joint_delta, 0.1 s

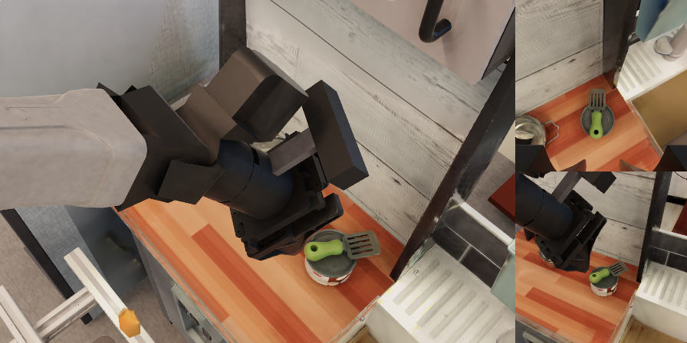R joints -4 90 54 -17 16 20, 361 -57 124, 55 -31 -77, -49 -87 0, 37. Camera 147 -250 676, 37 41 -83, 75 -66 0

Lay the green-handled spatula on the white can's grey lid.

R503485498488510510499
